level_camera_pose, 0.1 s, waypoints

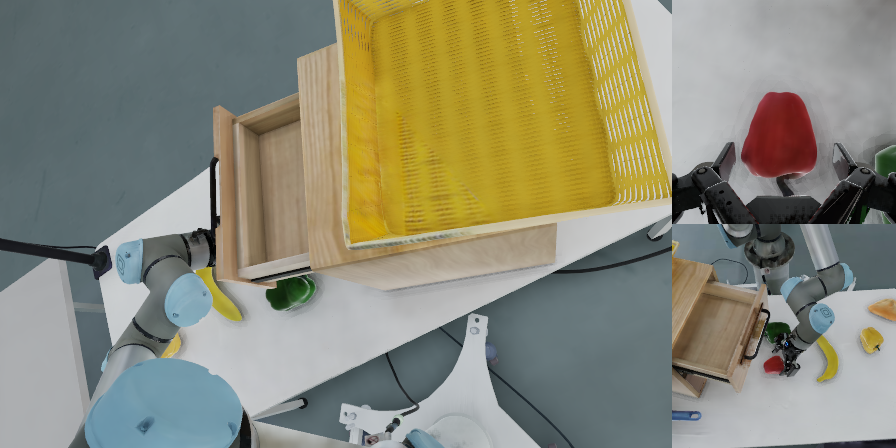R -549 851 220, 37 88 30, 64 0 -77, 88. Camera 887, -40 88 24, 91 42 0
R363713305537588530564500423088

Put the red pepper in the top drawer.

R364715306537588530564500423048
